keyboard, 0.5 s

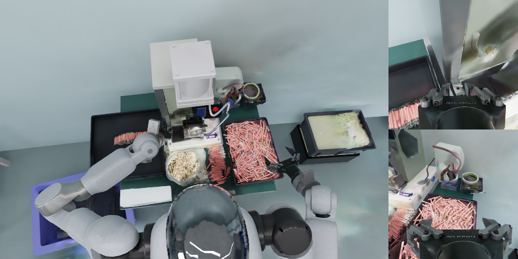R 322 1102 352, -29 56 78, 93 -3 37, 102. L -146 1178 496, 18 79 59, 97 -3 -25, 31. Camera 1288, -2 92 38, 100 2 0

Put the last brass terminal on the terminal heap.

L> d2 f13 w2
